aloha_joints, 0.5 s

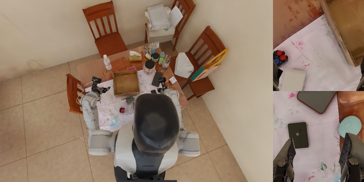R joints -75 -78 79 -112 -78 3 80, 463 -188 115, 57 13 -81, 23 -97 1, 70. L joints 88 -74 -111 -117 58 -24 -65, 455 344 192, 77 -21 -60, -26 -96 0, 120. Camera 35 58 1255, 33 -1 -94, 1 -100 1
[1.536, -1.295, -1.929, -2.046, 1.006, -0.420, -1.130, 1.00, -1.315, -1.353, 1.380, -1.959, -1.366, 0.052, 1.403, 0.58]

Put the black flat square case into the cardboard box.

[1.536, -1.295, -1.929, -2.046, 1.006, -0.420, -1.130, 1.00, -1.155, -1.375, 1.236, -1.748, -1.347, 0.089, 1.497, 0.58]
